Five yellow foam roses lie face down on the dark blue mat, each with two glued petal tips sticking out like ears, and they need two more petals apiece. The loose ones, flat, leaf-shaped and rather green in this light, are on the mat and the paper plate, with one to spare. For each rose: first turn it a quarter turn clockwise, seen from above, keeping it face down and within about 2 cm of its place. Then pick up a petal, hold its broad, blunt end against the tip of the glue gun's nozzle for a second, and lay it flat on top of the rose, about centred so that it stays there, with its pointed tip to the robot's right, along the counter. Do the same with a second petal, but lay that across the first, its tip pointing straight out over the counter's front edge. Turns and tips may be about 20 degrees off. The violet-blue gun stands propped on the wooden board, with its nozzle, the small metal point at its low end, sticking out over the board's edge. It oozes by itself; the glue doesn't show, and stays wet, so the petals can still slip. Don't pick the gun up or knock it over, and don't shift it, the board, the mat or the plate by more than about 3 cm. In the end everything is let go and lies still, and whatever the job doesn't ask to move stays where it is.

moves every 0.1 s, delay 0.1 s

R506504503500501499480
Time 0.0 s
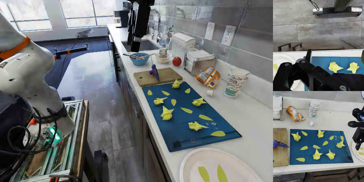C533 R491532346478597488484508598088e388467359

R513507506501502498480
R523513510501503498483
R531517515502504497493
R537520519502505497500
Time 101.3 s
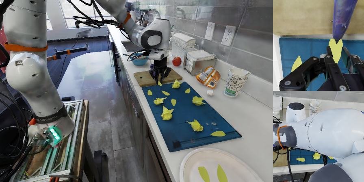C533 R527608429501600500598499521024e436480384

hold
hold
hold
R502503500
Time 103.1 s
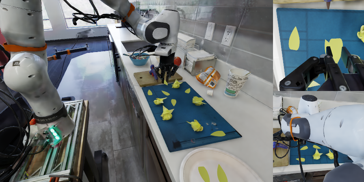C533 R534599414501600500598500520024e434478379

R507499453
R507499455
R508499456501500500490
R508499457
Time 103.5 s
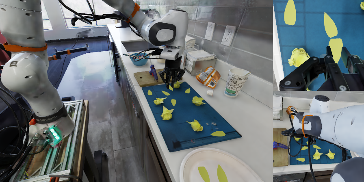C533 R538599399500600498598500519024e435478375

R509499457
R510499457
R511499458
R512499458
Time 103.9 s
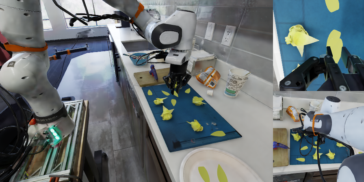C533 R541598386500600498598500518024e436478372

R513500459502500500490
R514501459
R515502458
R516503458
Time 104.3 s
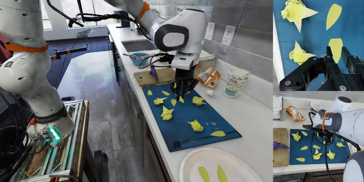C533 R544597372500600498598500517024e437478369

R516504458
R517504458501500500490
R517504459
R516505460
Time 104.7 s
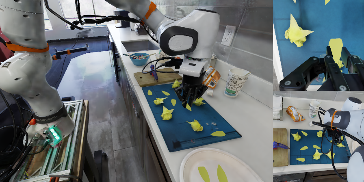C533 R548597359500600498599500517024e440480366

R515506464
R513507474
R511509480
R510511484502500501490
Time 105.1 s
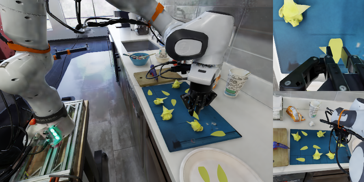C533 R551598348500600498599500516024e444482364

R509512486
R507509489
R506510492
R504510496
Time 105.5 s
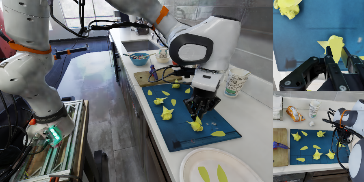C533 R553601345499600499599501515024e446484363

R504511498
R504512498
R504512498
R505512498
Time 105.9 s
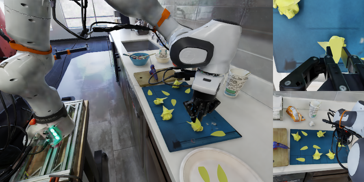C533 R552603344498600499599502515024e448485363

R505510498
R506507498
R507505498500499497490
R507503498500499497490
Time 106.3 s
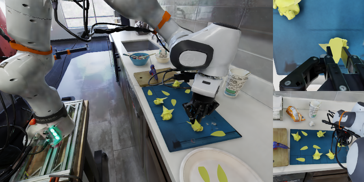C533 R552605344497600499599503515024e448485363

R507503498500499497490
R505503498
R503503498
R501502499
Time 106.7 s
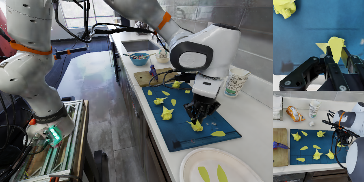C533 R553605344499600500599501516024e449486363

hold
hold
hold
hold
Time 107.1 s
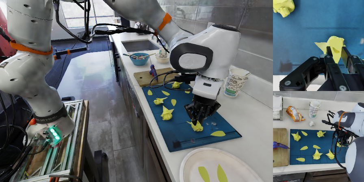C533 R554606344500600499599500516024e449486364

hold
hold
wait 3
R499500500500500500528
R499499500500500500528
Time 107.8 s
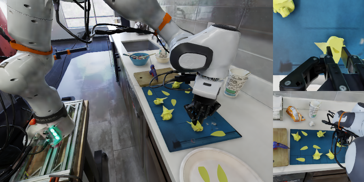C533 R554606344500600499599500516024e449486364

R499500500500500500528
R499500500500500500519
R499500500500500500510
hold
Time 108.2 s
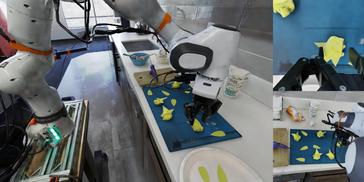C533 R554606344500600499599500516051e449486364

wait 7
R500491500
R500483500500501500500
R500477491500504500500
R500473481500508500500
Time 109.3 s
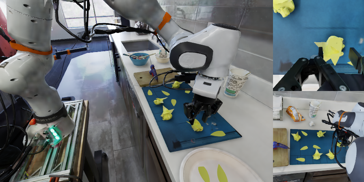C533 R554604344501600499599499516052e449486363

R499478468500511501500
R500484460501512502500
R501491456501513503500
R503496455501513503500
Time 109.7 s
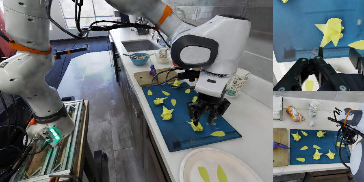C533 R554599334502600499600498507052e447484362

R505499455501513503500
R508502456501513502500
R509504456501512502500
R509505455501512503500
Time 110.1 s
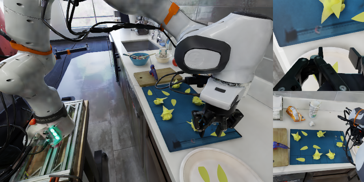C533 R554597320502600499600498495052e448485358

R510507455501513503500
R510509455501513503500
R510516459501512503500
R510521465501511503500
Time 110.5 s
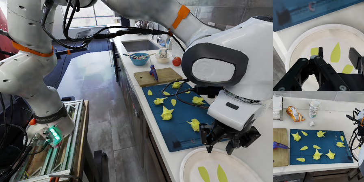C533 R554598306502600499599498484052e452489354

R509519476500508503500
R509522486500505503500
R508521494500503502500
R508521497
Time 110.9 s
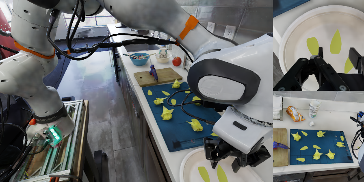C533 R555604299501600499597499478052e456493351

R508516497
R508514497
R509513498
R508513498
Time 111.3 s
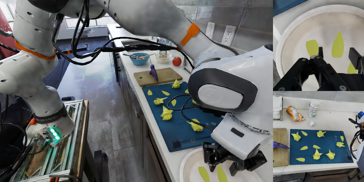C533 R555608299500600499597500477052e457496351

R508513498
R508511498
R508511499
R508512499
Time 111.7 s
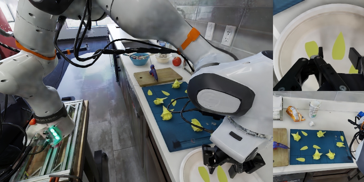C533 R555611298500600499597500477052e458497351

R508510499
R508508499
R508506500
R508505500
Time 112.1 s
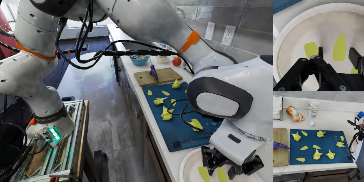C533 R555612298500600499597500476052e459498351

R507504500
R505503499
R503502499
hold
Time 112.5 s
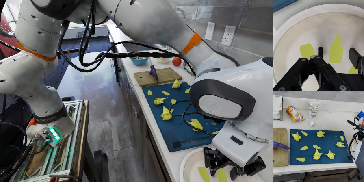C533 R557613298500600499597499476052e460499350

hold
R498499502
R498499502
R497499502
R497499501
R497499501
R497499501
R498498501
R498498501
R498498501
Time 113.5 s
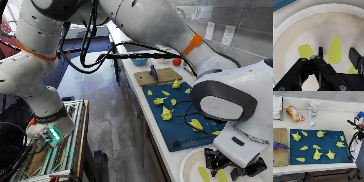C533 R557614298500600499597500476052e461500350

R498498501
R499498500
R499498500
hold
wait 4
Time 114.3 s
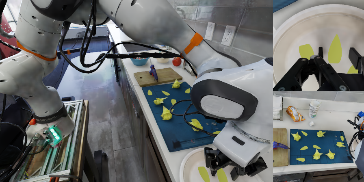C533 R557613298500600500597500476052e460499350

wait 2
R499501500500500500460
R499501500500500500460
R499501500500500500460
R499501500500500500461
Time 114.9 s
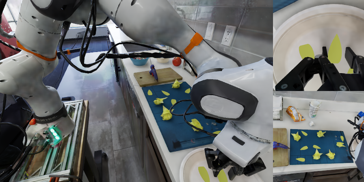C533 R557613298500600500597500476034e460499350

R499501500500500500471
R499501500500500500476
R499501500500500500476
R499501500500500500476
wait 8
R500493500
R500485500
R500473501
